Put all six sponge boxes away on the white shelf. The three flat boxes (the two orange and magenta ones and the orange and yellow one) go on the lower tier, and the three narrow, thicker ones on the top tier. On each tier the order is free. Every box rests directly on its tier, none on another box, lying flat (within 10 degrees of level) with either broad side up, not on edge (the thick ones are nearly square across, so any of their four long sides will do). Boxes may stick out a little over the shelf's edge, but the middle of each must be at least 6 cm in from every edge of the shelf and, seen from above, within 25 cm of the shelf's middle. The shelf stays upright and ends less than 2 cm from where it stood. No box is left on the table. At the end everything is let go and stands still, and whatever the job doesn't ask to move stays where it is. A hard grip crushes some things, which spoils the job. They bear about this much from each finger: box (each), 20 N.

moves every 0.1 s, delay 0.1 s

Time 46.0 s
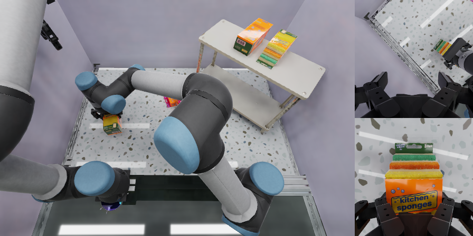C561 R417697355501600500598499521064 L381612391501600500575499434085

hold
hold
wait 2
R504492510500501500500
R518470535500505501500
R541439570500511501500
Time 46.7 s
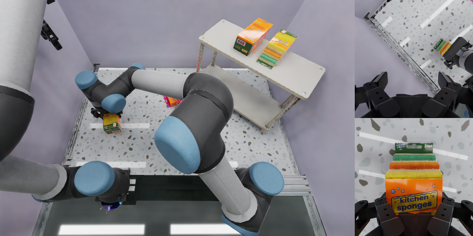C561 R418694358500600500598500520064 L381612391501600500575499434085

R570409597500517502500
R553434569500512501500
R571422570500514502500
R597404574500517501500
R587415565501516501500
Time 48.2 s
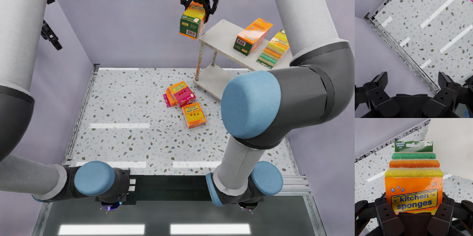C561 R519599413496600503590505457064 L381612391501600500575499434085

hold
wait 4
R523513514499505500500
R577538540498517498500
R629561556496527497500
R598546539497520497500
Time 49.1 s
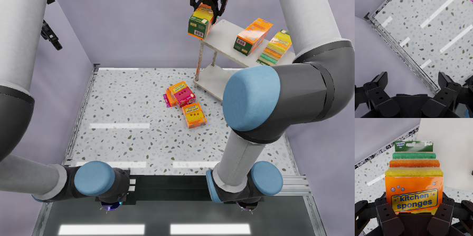C561 R528603418497600503588504452064 L381612391501600500575499434085

R569533521498514498500
R526514507499506499500
R521511505499505500500
hold
hold
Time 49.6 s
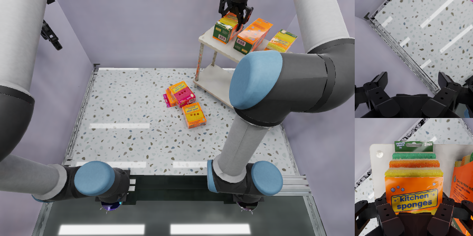C561 R559618429500600500575500434064 L381612391501600500575499434085

hold
hold
R500501501500500500521
R500500501500500500521
R500500501500500500521
R500500500500500500509
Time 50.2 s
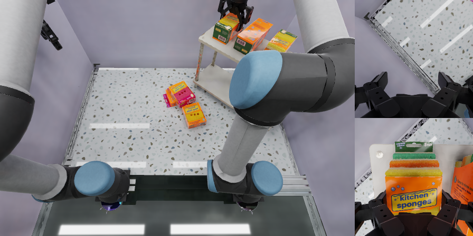C561 R559618430500600500575500434081 L381612391501600500575499434085

hold
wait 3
R481487479500493500500
R442463428501477501500
R413447379502463502500
R438461407502472502500
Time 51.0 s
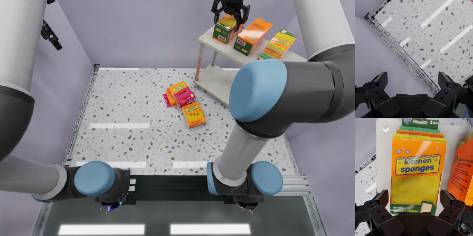C561 R548611415499600500585501447085 L381612391501600500575499434085

R462476434502481501500
R487491474501492500500
R490494479501494500500
R500499498
hold
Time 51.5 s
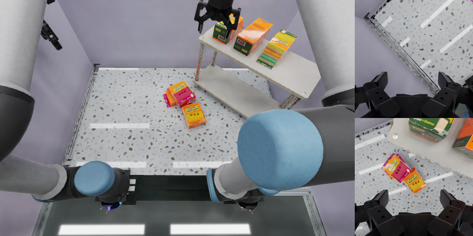C561 R533602392498600502595503468085 L381612391501600500575499434085

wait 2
R499503499
R498514501500497500500
R496529503500494500500
R494546503500491500500
R492560501500490500500
R491572497500488499500
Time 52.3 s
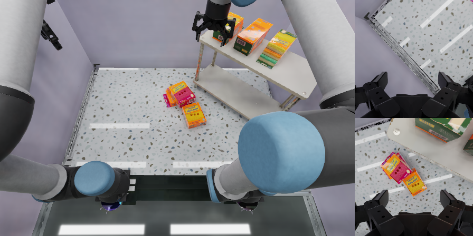C561 R532615393498600502597502475085 L381612391501600500575499434085

R491581491500486499500
R491588483500484499500
R493592474500484500500
R494592466500484499500
R497588459500484499500
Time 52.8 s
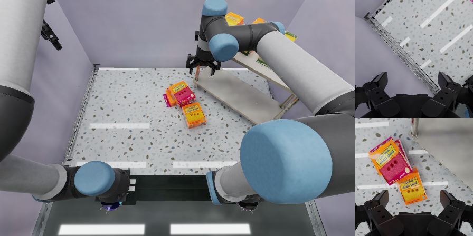C561 R528653386499600501600501497085 L381612391501600500575499434085

R498584453500484499500
R501576449500485500500
R502566448500486500500
R503555450500488499500
R503544457500490499500
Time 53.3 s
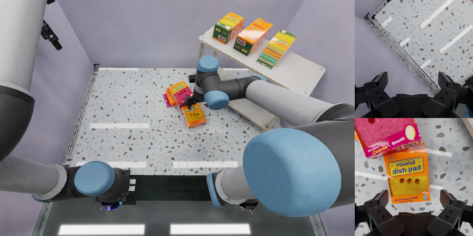C561 R528687367499600500598501518085 L381612391501600500575499434085

R503532466500492499500
R502518479500495500500
R501507491
R500501498
hold
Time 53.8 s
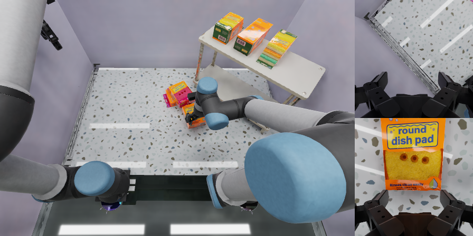C561 R530700353500600500596500529085 L381612391501600500575499434085

hold
hold
R500502500500499500487
R500504501500499500487
R499506501500500500487
R499506501
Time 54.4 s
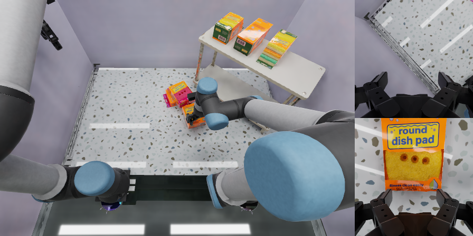C561 R529701353500600500596500529073 L381612391501600500575499434085

R499506500
R500505500
R500505499
R500504499
R500504500
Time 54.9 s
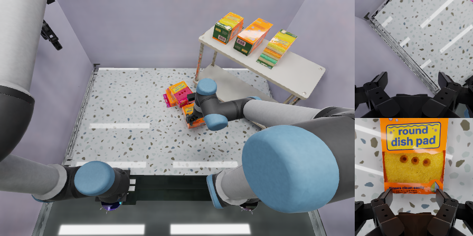C561 R529702353500600500596500529072 L381612391501600500575499434085

R499504500
R499505500
R499505500
R500504500
R500504500
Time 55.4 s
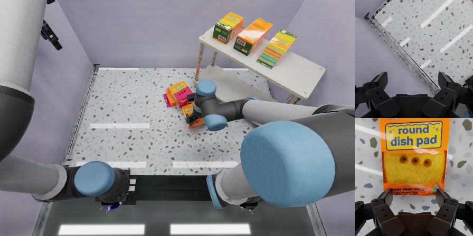C561 R529704354500600500596500529072 L381612391501600500575499434085

R500504499
R500505499
R500505499
R500505499
R500504499
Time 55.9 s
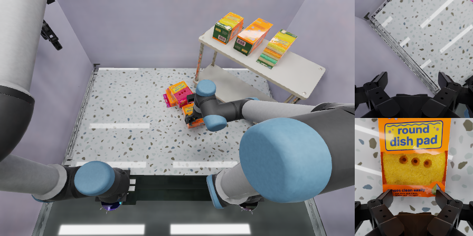C561 R529705354500600501596500529072 L381612391501600500575499434085

R500503498
R500503498
R500503498
R500502498
R500502498
R500502498
R500502499
R500502499
R500502499
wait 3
R499500499500498500500
R497500499500491500500
R494500499500483500500
R491500499500475500500
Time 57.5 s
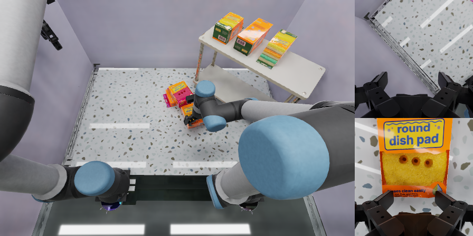C561 R528705353500600500594500535072 L381612391501600500575499434085

R489500499500470500500
R488500499500468500500
R488500500500468500500
R489499500500471500500
R491499500500476500500
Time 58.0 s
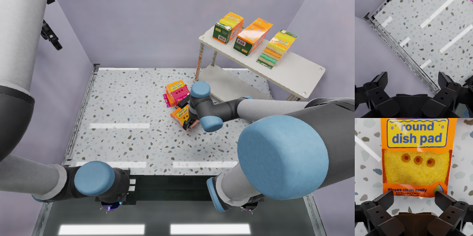C561 R523706353500600500569500573072 L381612391501600500575499434085

R494499500500484500500
R497500501500493500500
hold
hold
hold
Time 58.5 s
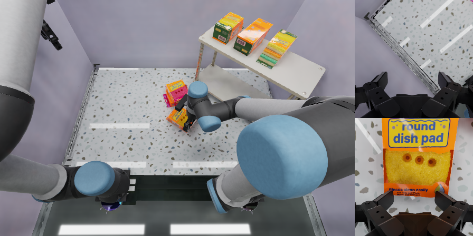C561 R521706353500600500555500584072 L381612391501600500575499434085

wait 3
R505499497
R515500490
R519500487
R513500491
R504499498
hold
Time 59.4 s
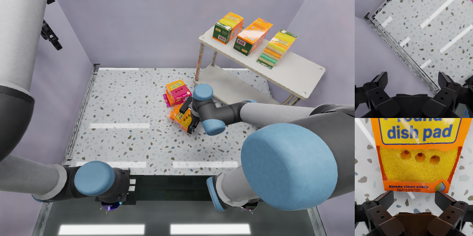C561 R526706349500600500555500584072 L381612391501600500575499434085

hold
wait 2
R502500499
R504500497
R505500497
R503499498
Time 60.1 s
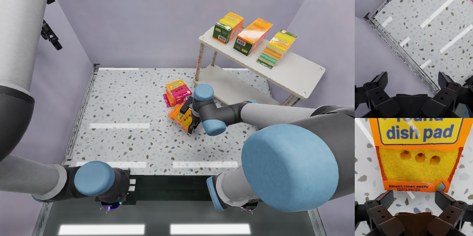C561 R527706349500600500555500584072 L381612391501600500575499434085

hold
hold
hold
hold
L506505503500500499500
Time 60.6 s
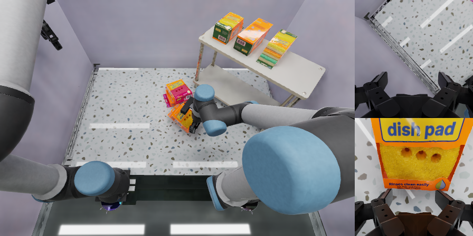C561 R527706349500600500555500584072 L381612391501600500575499434085

L521519511498500495500
L544540521496501489500
L569560527493502483500
L590575526490503479500
L606585520487503476500
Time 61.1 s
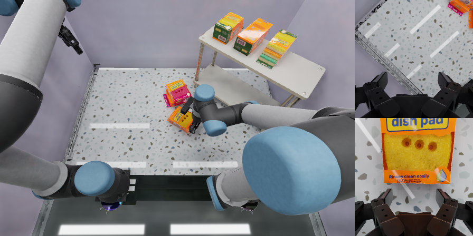C561 R527705349500600500555500584072 L395624398513599497574488434085

L617590509484502474500
L622589495481501473500
L621585480479500474500
L615577467477499476500
L604567457476499479500
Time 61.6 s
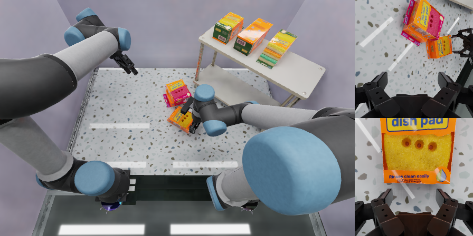C561 R527705349500600500555500584072 L452666399553579470556440443085

L589556452476499482500
L573545452478498485500
L556534456481498488500
L540524464485498492500
L523514477491500495500
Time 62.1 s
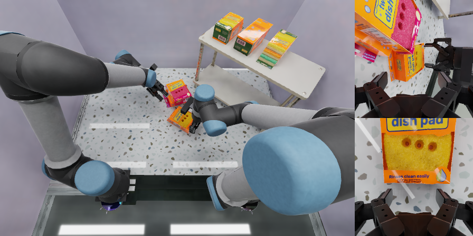C561 R527705349500600500555500584072 L488688379572549450538413469085

L510507489496500498500
L503503497
L501502499
hold
hold
